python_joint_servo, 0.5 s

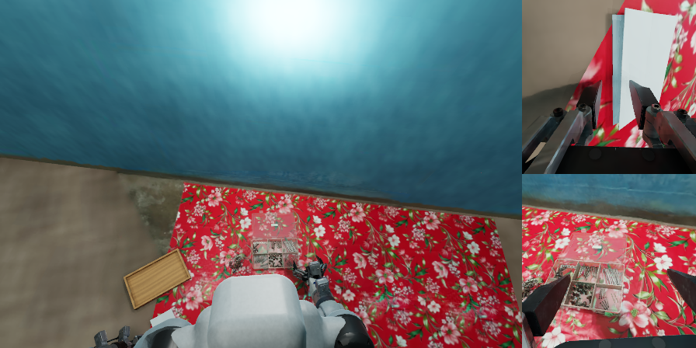R joints -113 72 28 124 13 -15 2, 310 -207 253, 81 14 -57, 16 -99 -1, 101. L joints 100 -31 -8 -53 -82 22 47, 44 497 28, 26 -48 -84, 40 -74 55, 30. Camera 12 -6 1563, 48 -2 -87, -5 -100 0
right.servo_j([-1.979, 1.261, 0.485, 2.157, 0.226, -0.261, 0.039])
right.gripper.move(0.101)
left.servo_j([1.749, -0.534, -0.138, -0.923, -1.437, 0.379, 0.813])
left.gripper.move(0.030)

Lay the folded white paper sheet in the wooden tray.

left.servo_j([1.927, -0.437, -0.232, -1.164, -1.576, 0.364, 0.520])
